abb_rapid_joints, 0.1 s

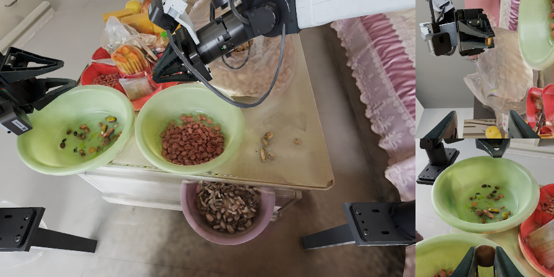R joints 51 115 87 -11 -45 -27, 242 63 174, -19 88 -44, 98 20 -3, 16. L joints -6 73 13 59 71 91, 227 236 184, 23 -97 -1, -1 1 -100, 40. Camera -68 -20 437, 53 -2 -85, -2 -100 1
T_ROB_R: MoveAbsJ [50.6,114.9,86.9,-10.5,-44.7,-27.3], vmax, fine, tool0;
T_ROB_R: g_MoveTo 15.6;
T_ROB_L: MoveAbsJ [-6.3,73.3,12.7,58.8,70.7,90.9], vmax, fine, tool0;
T_ROB_L: g_MoveTo 40.4;

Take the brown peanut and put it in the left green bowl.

T_ROB_R: MoveAbsJ [52.9,123.2,89.2,13.1,-48.7,-15.0], vmax, fine, tool0;
T_ROB_R: g_MoveTo 13.9;
T_ROB_L: g_MoveTo 41.3;
